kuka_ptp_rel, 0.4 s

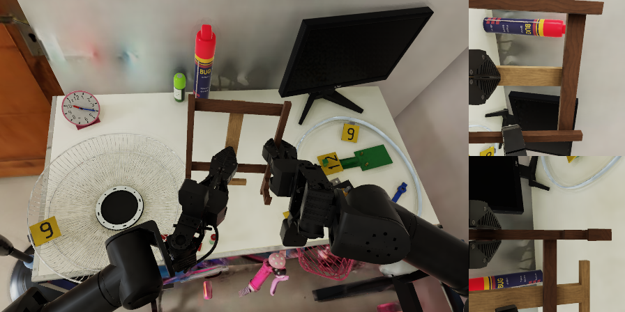R joints -40 -75 40 -135 64 -21 75, 502 -256 254, 81 -10 -58, 12 99 0, 14. L joints -29 18 -58 -115 44 24 44, 498 -146 234, 87 -46 -17, -44 -89 12, 0. Camera 158 -11 893, 44 -20 -87, -15 -98 14

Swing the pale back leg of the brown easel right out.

R: PTP_REL {A1 -0.02, A2 0.00, A3 -0.05, A4 0.05, A5 0.16, A6 0.10, A7 0.04}
R: GRIP(0.0)
L: PTP_REL {A1 -3.55, A2 -3.83, A3 1.06, A4 10.21, A5 -0.50, A6 -2.60, A7 -5.18}
